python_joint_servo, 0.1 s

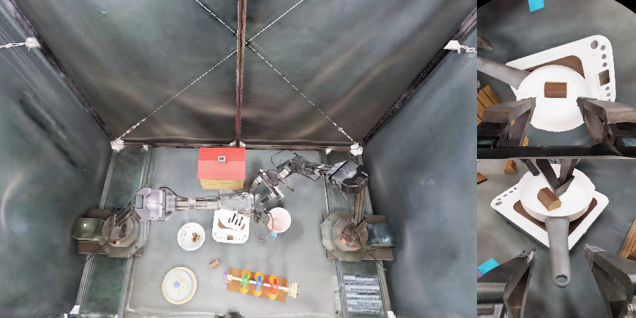R joints -48 23 30 78 68 -140, 145 -78 70, -55 72 -43, 80 60 0, 50. L joints 7 34 -21 3 85 25, 66 0 86, 4 14 -99, -94 35 1, 55. Camera -226 7 1233, 43 -1 -90, 2 -100 2
right.servo_j([-0.836, 0.407, 0.526, 1.366, 1.180, -2.451])
right.gripper.move(0.050)
left.servo_j([0.120, 0.592, -0.366, 0.057, 1.478, 0.437])
left.gripper.move(0.055)

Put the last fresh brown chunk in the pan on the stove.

left.servo_j([0.116, 0.404, -0.148, -0.029, 1.317, 0.556])
left.gripper.move(0.056)
